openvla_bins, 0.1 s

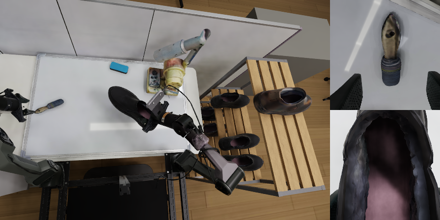R -87 13 815, -69 -17 70, 57 -73 37, 74. L -657 -14 862, 9 9 99, -51 -85 12, 55. Camera 1057, 24 -29 -93

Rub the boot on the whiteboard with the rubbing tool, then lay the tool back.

147 126 125 127 132 147 84 128 128 128 128 128 128 139
